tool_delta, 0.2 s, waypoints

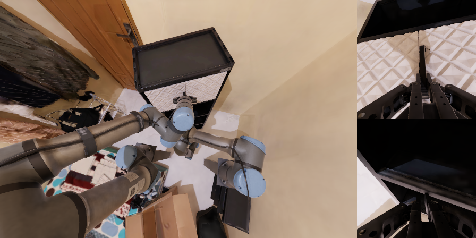R -109 1295 294, -39 73 57, 84 1 55, 11. L -11 541 332, 1 69 72, -100 1 0, 13. Camera 1598, -9 94 33, 100 10 0

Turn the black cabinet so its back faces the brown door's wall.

R508496507498500502499 L495507503502501502487
